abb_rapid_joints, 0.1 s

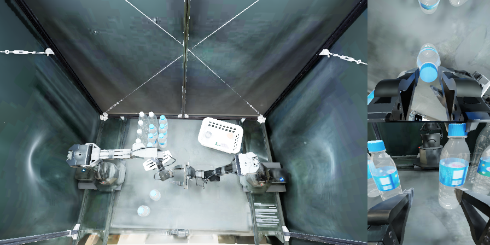R joints 2 27 36 5 -63 -2, -16 71 111, 2 100 -2, 100 -2 0, 62. L joints 5 -3 9 -1 83 64, 30 133 197, 0 0 -100, 50 -87 0, 28. Camera -230 13 1252, 45 -1 -90, 1 -100 2
T_ROB_R: MoveAbsJ [2.0,26.8,36.4,4.8,-62.8,-2.0], vmax, fine, tool0;
T_ROB_R: g_MoveTo 62.5;
T_ROB_L: MoveAbsJ [4.7,-2.9,9.3,-1.1,83.3,64.1], vmax, fine, tool0;
T_ROB_L: g_MoveTo 28.1;

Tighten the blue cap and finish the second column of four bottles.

T_ROB_R: MoveAbsJ [5.5,27.8,34.8,3.9,-62.7,-2.2], vmax, fine, tool0;
T_ROB_R: g_MoveTo 62.9;
T_ROB_L: MoveAbsJ [11.6,-3.1,10.1,-1.0,82.5,62.9], vmax, fine, tool0;
T_ROB_L: g_MoveTo 15.4;
